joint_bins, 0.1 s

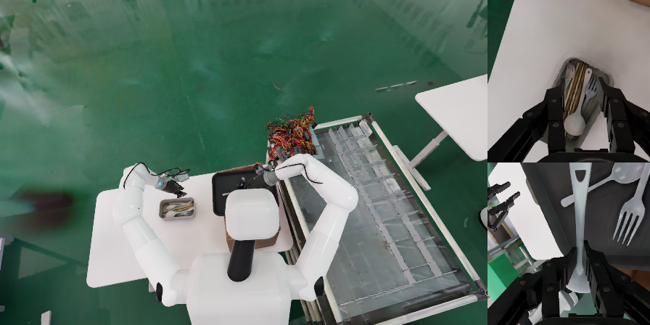R joints 130 -59 -110 66 -39 -62 132, 445 3 388, 6 63 -78, -33 -72 -61, 7. L joints -117 52 106 -32 59 72 -19, 536 315 246, 23 -25 -94, -86 -50 -8, 33. Camera -107 -27 1581, 52 0 -85, -3 -100 -2

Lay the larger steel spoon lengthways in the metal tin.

121 131 135 125 131 126 112 0 124 122 126 122 124 131 119 86
